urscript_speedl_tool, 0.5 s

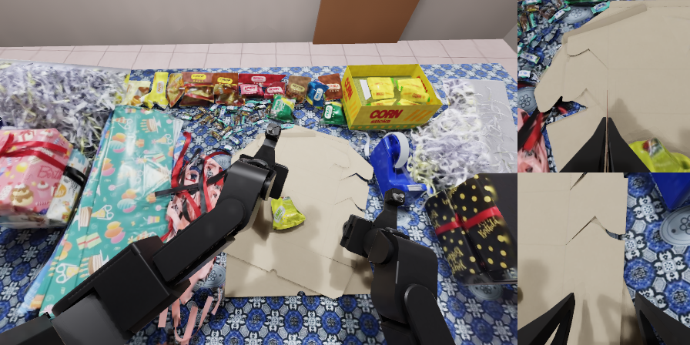R 225 513 144, 3 87 49, 94 14 -31, 59. L 22 472 274, 23 79 57, 93 0 -37, 2. Base. Camera 558, 0 87 50, 100 0 0

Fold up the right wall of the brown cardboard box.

speedl(in_tool([-0.002, -0.004, 0.013, 0.02, 0.02, 0.00]), a=5) # right
rq_move(103) # right
speedl(in_tool([0.000, 0.000, 0.000, 0.00, 0.00, 0.00]), a=5) # left
rq_move(255) # left
set_base([0.000, 0.000, 0.000])
